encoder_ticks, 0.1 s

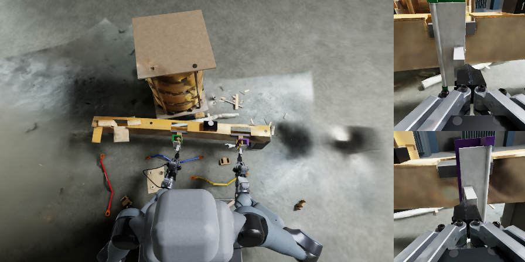R joints -94 36 -1 109 31 31 41, 380 -308 290, 98 -5 -17, -5 -100 -1, 0. L joints 89 -66 1 -107 -9 -9 -22, 406 73 284, 95 -25 -18, -25 -97 1, 0. Camera 57 -22 1546, 36 -2 -93, -2 -100 1
974,2463,2040,3287,2398,2399,2512,0,3063,1301,2056,832,1950,1942,1800,0

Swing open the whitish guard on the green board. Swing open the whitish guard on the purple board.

912,2367,2083,3252,2468,2489,2393,0,3081,1393,2017,824,1888,1896,1879,0
